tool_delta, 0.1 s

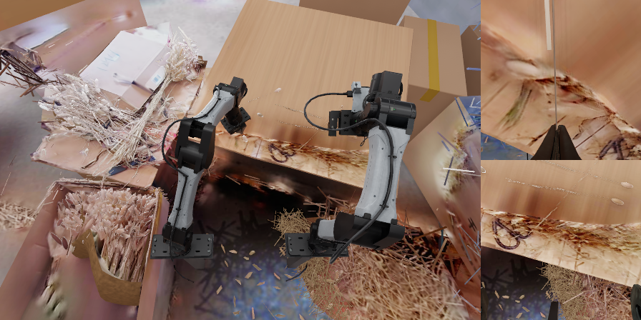R 318 637 457, 1 86 50, 100 0 -2, 98. L 9 902 619, 23 97 5, 83 -22 51, 2. Camera 1455, 1 88 47, 100 -1 0

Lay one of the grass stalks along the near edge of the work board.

L506501476497503505498
